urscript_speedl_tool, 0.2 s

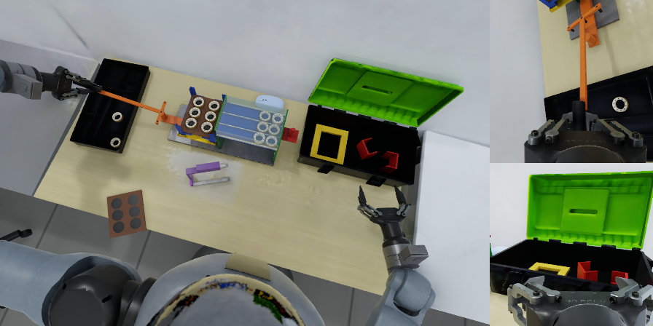R 403 831 198, -2 26 97, 100 0 2, 103. L -478 764 499, 37 82 42, -35 55 -76, 20. Camera 948, 0 95 31, 100 0 0

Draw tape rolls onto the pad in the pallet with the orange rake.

speedl(in_tool([0.000, 0.000, 0.000, 0.00, 0.00, 0.00]), a=5) # right
rq_move(0) # right
speedl(in_tool([0.016, 0.060, -0.005, 0.05, -0.05, -0.20]), a=5) # left
rq_move(255) # left
